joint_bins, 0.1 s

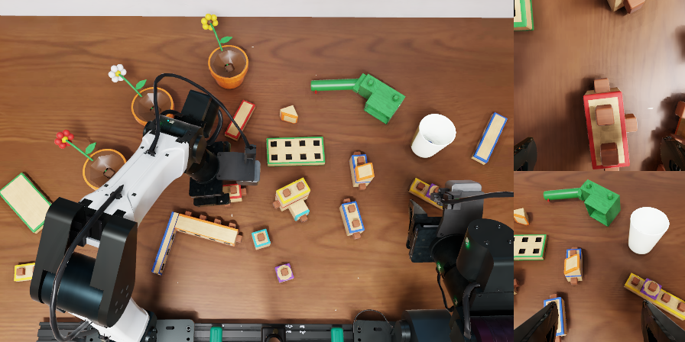R joints 4 25 38 -48 1 1, 207 -246 225, 81 1 -58, 2 -100 0, 51. L joints -19 101 65 -48 19 71, 297 97 75, 0 -33 -94, -100 1 -1, 75. Camera 24 31 901, 34 0 -94, 0 -100 0

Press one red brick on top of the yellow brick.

128 128 128 128 128 128 146 127 128 125 132 128 124 212
